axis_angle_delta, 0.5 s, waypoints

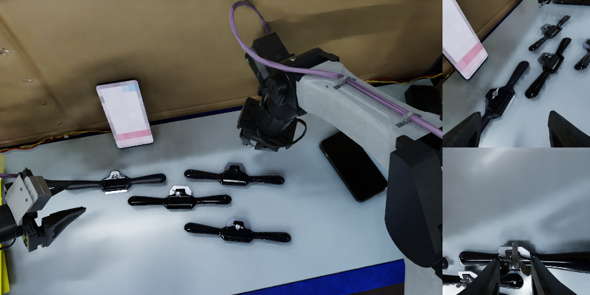R 411 -70 73, 5 28 -96, -47 -84 -27, 23. L 349 273 111, 36 -83 -44, -91 -40 1, 53. Camera 112 50 739, 41 -8 -91, -19 -98 0

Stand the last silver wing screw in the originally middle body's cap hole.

right position: -2.9 1.8 0.5; rotation: 0.13 0.83 -0.54 28.3; gripper: 1.9
left position: 0.0 0.0 0.0; rotation: 0.30 0.31 -0.90 0.1; gripper: 5.2
